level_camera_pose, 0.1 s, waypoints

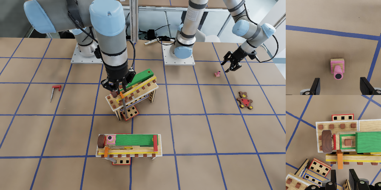R -71 480 301, 1 100 -2, 85 1 53, 24. L 627 721 658, -21 98 -3, 15 0 -99, 66. Camera 809, 4 87 50, 100 -4 0
R482620325501600498585501553024 L657680414479598497515500401066

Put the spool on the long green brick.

R482616325501600497585501553025 L657682414478597497515500401065
